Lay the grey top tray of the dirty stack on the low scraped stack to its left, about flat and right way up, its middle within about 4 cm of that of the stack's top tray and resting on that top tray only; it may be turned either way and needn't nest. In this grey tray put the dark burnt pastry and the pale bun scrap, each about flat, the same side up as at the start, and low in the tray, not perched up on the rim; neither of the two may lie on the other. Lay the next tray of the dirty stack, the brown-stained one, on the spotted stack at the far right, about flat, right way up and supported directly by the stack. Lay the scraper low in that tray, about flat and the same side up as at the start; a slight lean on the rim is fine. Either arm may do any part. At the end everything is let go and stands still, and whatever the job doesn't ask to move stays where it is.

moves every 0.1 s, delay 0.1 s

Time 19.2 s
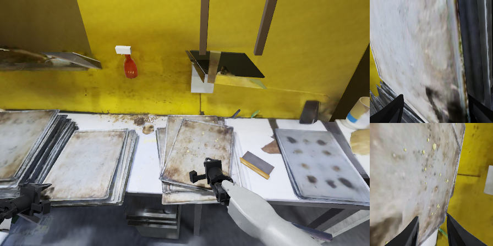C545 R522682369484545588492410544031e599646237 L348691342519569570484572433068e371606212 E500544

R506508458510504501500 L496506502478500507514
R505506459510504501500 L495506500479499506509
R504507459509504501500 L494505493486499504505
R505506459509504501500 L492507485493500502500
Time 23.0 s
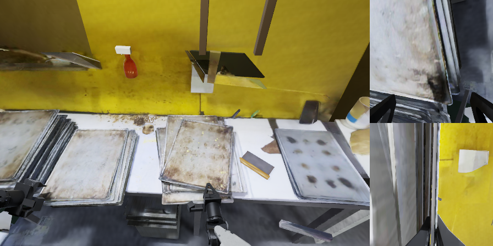C545 R522694349495509599500400509006e582654210 L345686334512588546478548415083e365595213 E500544

R501503499501500500494
R501502500501500499494
R501495498504500499494
R501488497506500500494
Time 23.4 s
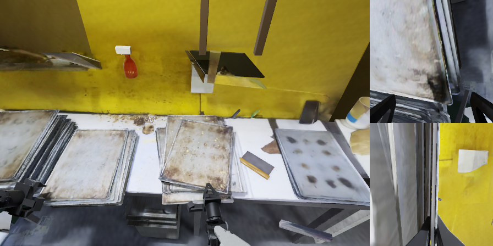C545 R522694349495508600500400508006e582654209 L345686334512588546478548415083e365595213 E500544

R501481493508500500494
R501475491509500500494
R500471490507500500494
R501471490506500499494
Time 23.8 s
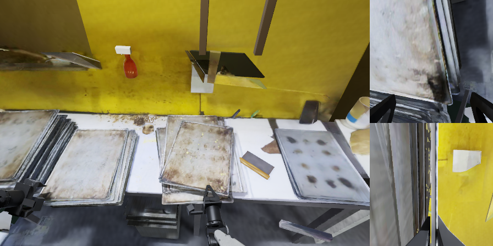C545 R521692345494504600501400504006e582653207 L345686334512588546478548415083e365595213 E500544

R501477496505500499494
R500482500506500500494
R500485503505500500494
R500485504505500500494
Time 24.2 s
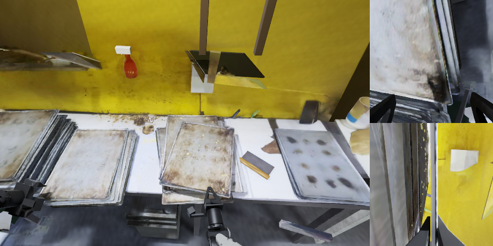C545 R522689343494504600500400504006e585653204 L345686334512588546478548415083e365595213 E500544

R500484504506500500494
R500484504506500500494
R500486503505500500494
R500492503
R500495503
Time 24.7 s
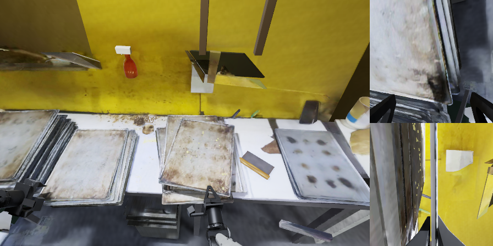C545 R522686343494500600500400500006e585653204 L345686334512588546478548415083e365595213 E500544

R501497502
R501499501
hold
hold
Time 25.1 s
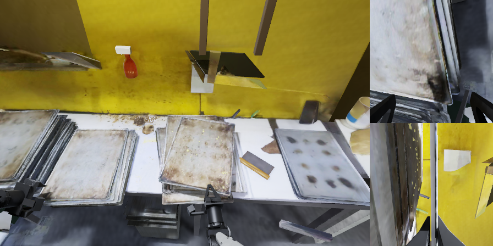C545 R522686343494499600500400499006e585653204 L345686334512588546478548415083e365595213 E500544

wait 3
R512500500 L510498505500499498507
R523500499 L520497511500497496507
R535501499 L529494517500495494500
R540504497 L534494520500494492500
R539505495 L535493520500494492500
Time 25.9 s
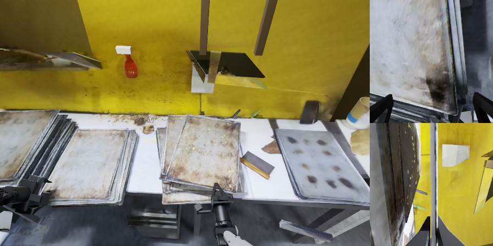C545 R531684344495498600500400498006e590652203 L352685338514588545486547413089e367597215 E500544

R536504494499498500494 L534493521500494493500
R536503495 L535493520499494493500
R537503496 L535492521500494492500
R539503496 L535493521500495492500
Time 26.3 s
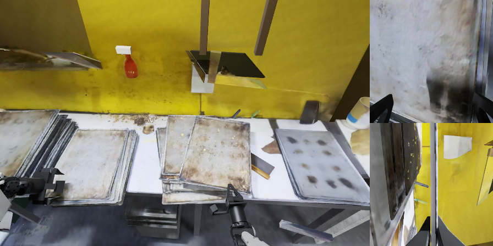C545 R546685344494498600500400498006e599649200 L364682345519587546498547412089e370603218 E500544

R538503496 L534494519499495492500
R537504496499498500494 L535494520499494492500
R537504496 L535492521500494493500
R538503496 L535493520500494493500
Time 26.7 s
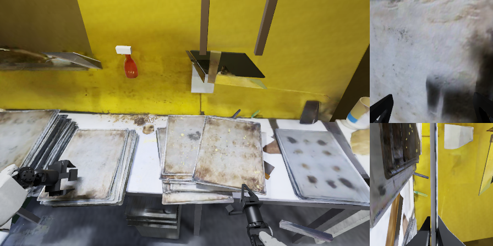C545 R560686343493498600500400498006e607646198 L377680352524585546511545411089e374609222 E500544

R539503496 L535493519500494492500
R538503496 L535494519499494492500
R538503496499498500494 L535494519499494492500
R539504496 L536493520500494492500
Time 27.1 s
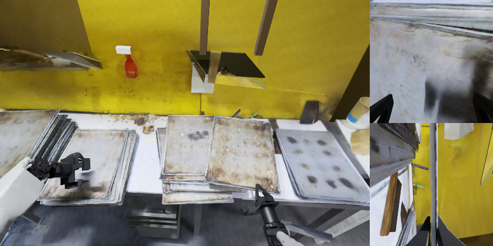C545 R575685343493498600500400498006e615643196 L389677359528584547523542412089e379615227 E500544

R540505496 L536493520500495493500
R541505496 L536496519499495493500
R539504496 L536497520499494492500
R539504496 L536499520499494492500
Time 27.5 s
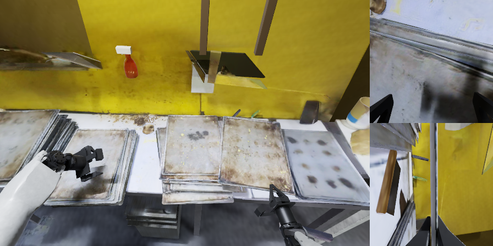C545 R589686342491498600499400498006e622639195 L402675367532581549534538414089e386620232 E500544

R540504497499499501494 L536501520499494492500
R541504497 L535505519499494492500
R542504497 L534507519499494492500
R542503496 L535508519499494492500
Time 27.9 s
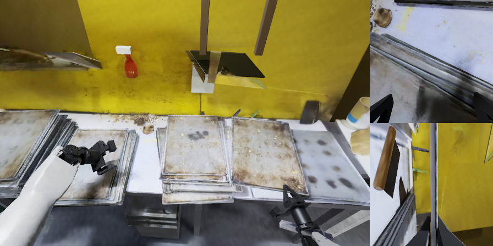C545 R604686342490498599500400498006e628635195 L415676374536578551545533417089e394626238 E500544

R541503496499499500494 L535507519499494492500
R540503496 L535507520500494493500
R542503497 L535507519499494493500
R543503498 L535508519499494492500
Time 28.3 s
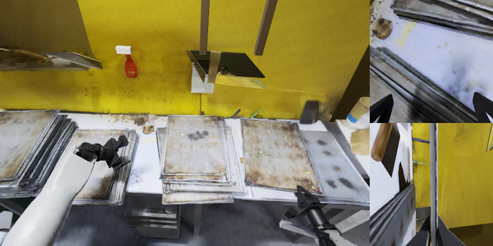C545 R618687341488498599499400498006e633631195 L427678381539575553555527421089e404631244 E500544

R542503498 L535508519499494492500
R542504498499500501494 L535508519499494492500
R542502498 L535507519499494492500
R544501500 L535507519499494492500
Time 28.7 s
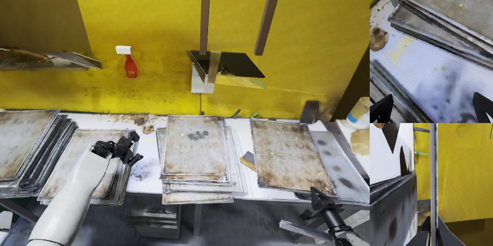C545 R632689340487499599499400499006e637628196 L439682388542572555564520426089e414635250 E500544

R545500501 L535507519499494492500
R544499502500500501494 L534507519499493492500
R543500501 L534506519499493492500
R544500501 L535506519499494492500
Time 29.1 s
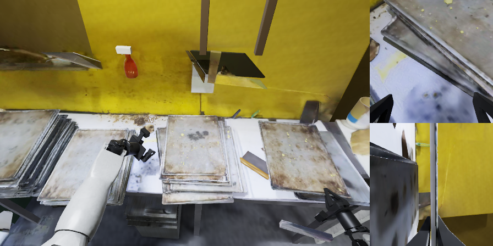C545 R647690339486500599499400499006e640626199 L452685396544568558572512432089e426638256 E500544

R545500501 L536506519498494493500
R544500501 L532506518499494493500
R544500501 L530504516499495494500
R543500501500500502494e498503518 L517503509499497496500
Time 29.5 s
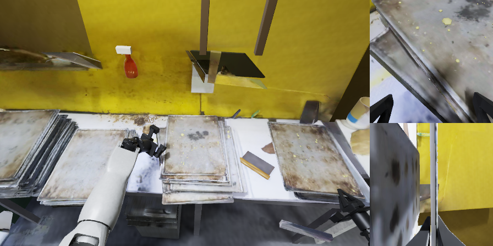C545 R661692339486500599499400500006e642625204 L464687402546565561578503438089e437638262 E500544

R543501501e496504520 L507501503
R543504501500502502494
R542507502499503501494 L495501500
R530513502496501501494 L496501500
